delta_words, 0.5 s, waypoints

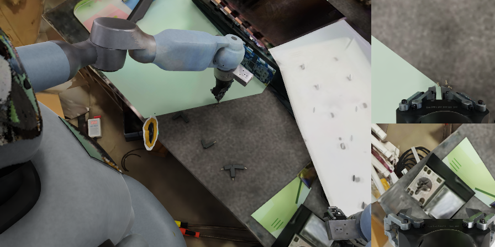R 398 959 82, 0 100 0, -4 0 100, 103. L 128 1077 589, 0 100 1, -63 1 -77, 11. Camera 1100, 0 91 41, 100 0 0

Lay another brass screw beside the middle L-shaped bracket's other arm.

R right 0 tipaway 0 open 1 L down 11 near 1 ccw 12 close 1
